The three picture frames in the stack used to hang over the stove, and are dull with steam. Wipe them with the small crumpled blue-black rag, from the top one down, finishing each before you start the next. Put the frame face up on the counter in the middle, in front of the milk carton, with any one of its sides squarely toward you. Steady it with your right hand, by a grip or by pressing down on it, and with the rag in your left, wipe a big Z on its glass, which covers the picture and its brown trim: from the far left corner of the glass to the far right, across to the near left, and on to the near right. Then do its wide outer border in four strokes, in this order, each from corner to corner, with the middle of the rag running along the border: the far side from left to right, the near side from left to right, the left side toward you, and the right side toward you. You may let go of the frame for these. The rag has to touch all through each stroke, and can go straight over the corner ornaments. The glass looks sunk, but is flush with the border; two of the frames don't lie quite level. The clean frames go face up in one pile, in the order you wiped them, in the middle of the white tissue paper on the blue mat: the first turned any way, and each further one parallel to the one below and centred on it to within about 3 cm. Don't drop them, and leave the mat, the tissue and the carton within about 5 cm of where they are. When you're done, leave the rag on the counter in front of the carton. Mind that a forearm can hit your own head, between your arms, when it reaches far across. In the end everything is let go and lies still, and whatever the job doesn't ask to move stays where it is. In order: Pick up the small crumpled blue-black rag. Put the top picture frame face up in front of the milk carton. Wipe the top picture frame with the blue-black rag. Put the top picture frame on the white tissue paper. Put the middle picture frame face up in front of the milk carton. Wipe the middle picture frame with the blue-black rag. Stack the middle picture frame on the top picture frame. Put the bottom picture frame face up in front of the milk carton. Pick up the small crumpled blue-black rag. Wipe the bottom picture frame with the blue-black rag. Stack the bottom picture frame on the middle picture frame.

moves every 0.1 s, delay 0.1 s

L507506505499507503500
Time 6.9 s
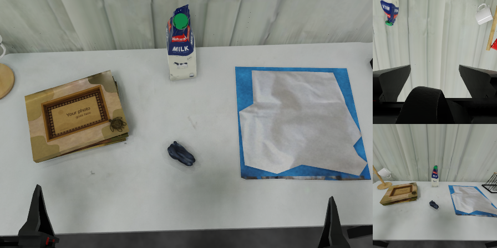C564 R562611275498509600400499498084 L434609278500507600400505500084

L515511509497514506500
L522513511498520509500
L524511511499521509500
L523510511501521509500
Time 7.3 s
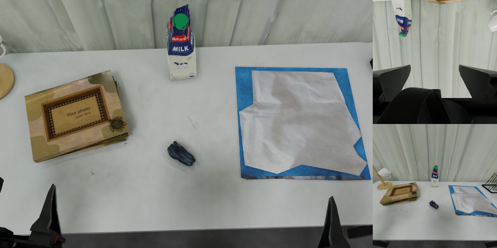C564 R562610275498509600400499498084 L438614282515516598401500515084

L522509511501521509500
L522509511501521509500
L522507512501521509500
L521508512501521509495
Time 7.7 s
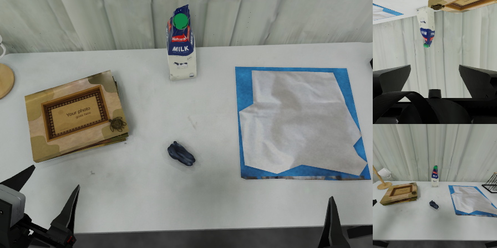C564 R562610275498509600400499498084 L446621286540523588410491543084

L521510511500521509495
L521512510499521510495
L521513510498521510500
L521516508497521509500
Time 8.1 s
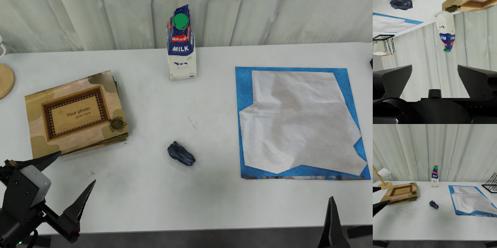C564 R562610275498509600400499498084 L453625292558531575425483564078

L521517507496521508500
L522517506496521508500
L522518506496521509500
L521519505495521509500
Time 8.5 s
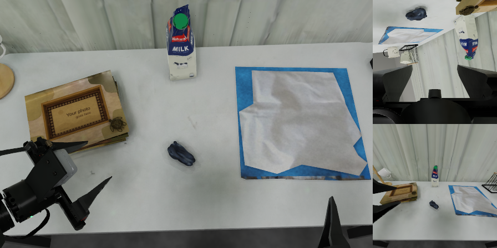C564 R562610275498509600400499498084 L459630296569540560443480580078

L520519505495521508500
L520519504495521508495
L521518504495521508495
L521518503494521508500
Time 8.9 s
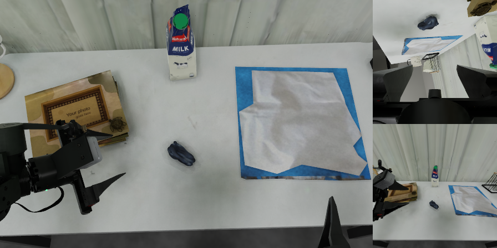C564 R562610275498509600400499498084 L467636301577553537470479593074

L519519503494521508500
L518520502494520508500
L517520502493520508500
L518520502493520509500
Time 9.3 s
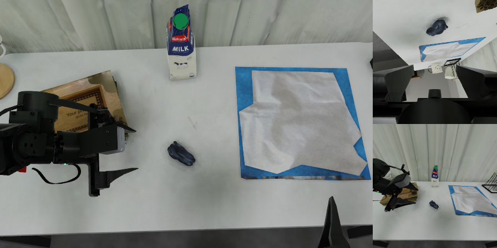C564 R562610275498509600400499498084 L474642306577562514497482598074

L517520502493520509500
L517520501493520509495
L515520501492520509495
L509514496494513506500
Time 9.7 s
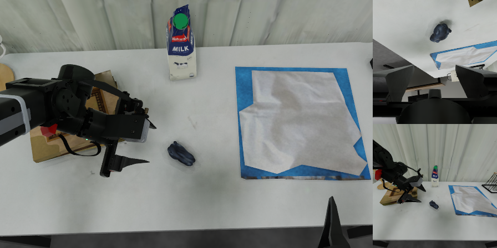C564 R562610275498509600400499498084 L481647311571571493523487596070

L507513494493512505500
L508513499494512505500
L510515498494512505500
L505510493494508504500
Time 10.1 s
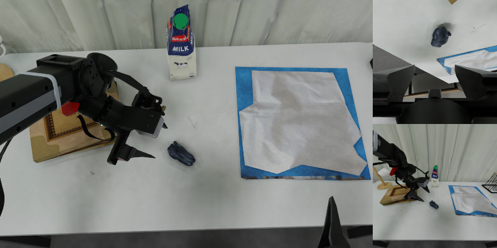C564 R562610275498509600400499498084 L484650313565574482535491593069

L503508494494506503500
L503508496494506503500
L505510495494507503500
L505510494494507503500
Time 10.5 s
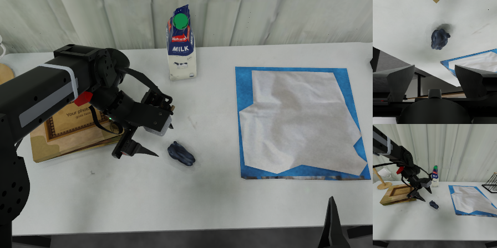C564 R562610275498509600400499498084 L486652314560576476543495590069

L504509494495506503500
L503509494495506503500
L502507494495505503500
L500506492495503502500
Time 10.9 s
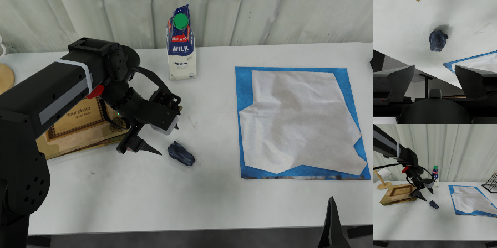C564 R562610275498509600400499498084 L488654315556578471550497587069

L499505492495501501500
L499505493495500500500
L499505493496500500500
L499505493496500500500
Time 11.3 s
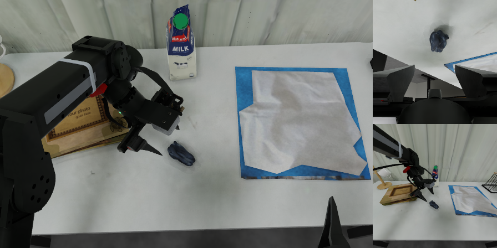C564 R562610275498509600400499498084 L488654315554578469551499586069

L500503495497500500500
L500501497
hold
hold
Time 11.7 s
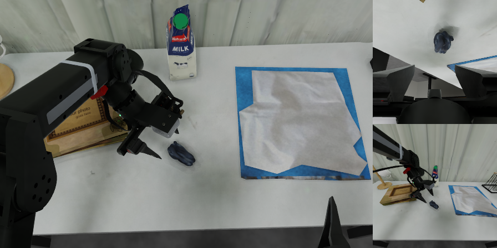C564 R562610275498509600400499498084 L487655313554577467551501586069

hold
L505510500
L509521500
L512526499
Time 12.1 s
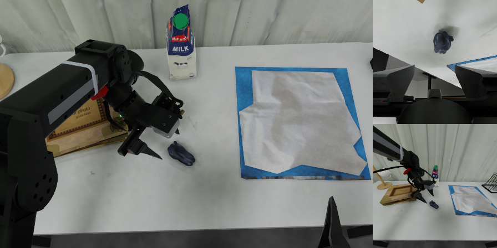C564 R562610275498509600400499498084 L488659313554577466551501586069

L513525499
L511520499
L510517497
L509514497
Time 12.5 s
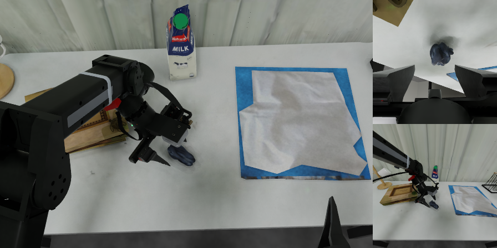C564 R562610275498509600400499498084 L492667312554577466552501586069

L510514496
L506509498500500500460
L503504500500500500460
L501500501500500500460
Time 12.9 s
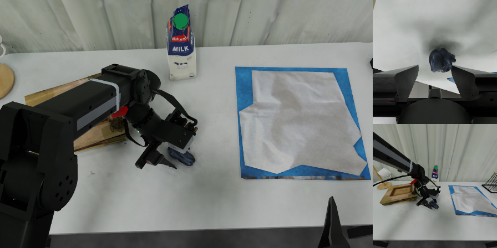C564 R562610275498509600400499498084 L494670311554577466552501585037

L501500500500499500463
L501500499499499500474
L500500500500500500475
L500500501501500500475
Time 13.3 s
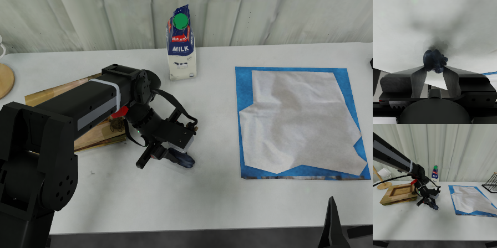C564 R562610275498509600400499498084 L495670311555577466551501586026

hold
L500492501
L500484501
L500478500
